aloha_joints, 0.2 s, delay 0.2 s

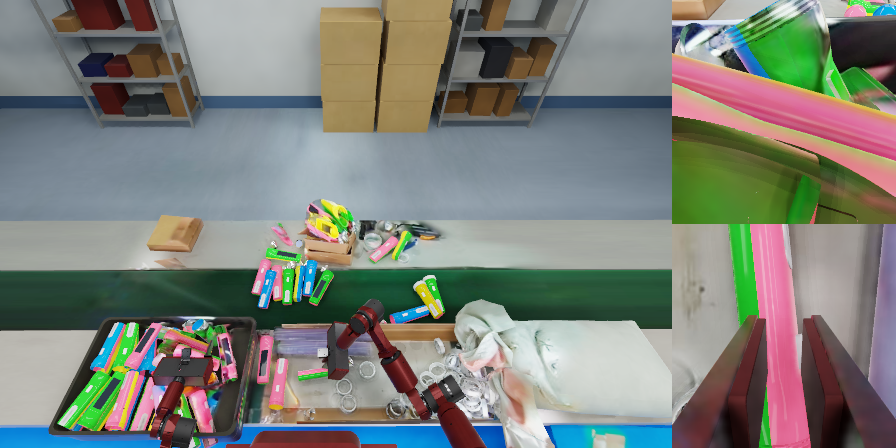R joints 146 -97 -121 -75 44 112 -43, 418 -14 85, -2 35 -94, 100 3 -1, 13. L joints -67 -88 108 -142 24 51 -15, 465 430 130, 94 0 -35, -1 -100 -2, 92. Camera -55 -43 1267, 69 -1 -72, -1 -100 0
[-1.165, -1.545, 1.888, -2.471, 0.418, 0.896, -0.262, 1.00, 2.551, -1.690, -2.108, -1.312, 0.773, 1.957, -0.758, 0.14]

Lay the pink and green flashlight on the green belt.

[-1.165, -1.545, 1.888, -2.471, 0.418, 0.896, -0.262, 1.00, 2.550, -1.690, -2.108, -1.313, 0.773, 1.957, -0.758, 0.57]
